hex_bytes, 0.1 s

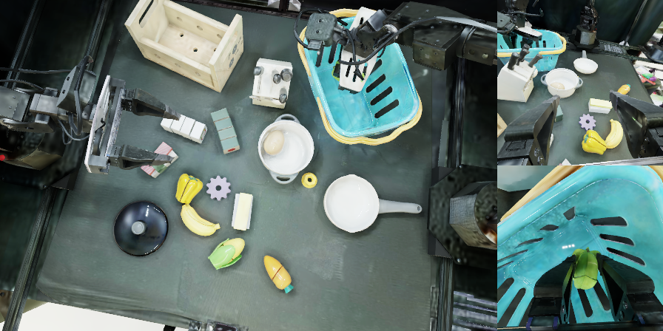R 195 629 341, -14 97 21, 28 -17 95, 26. L -128 495 145, 96 24 -10, -5 -20 -98, 68. Camera 699, 0 98 20, 100 0 0

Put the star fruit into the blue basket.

7FA7FD827800800800ABD800800800800800800000
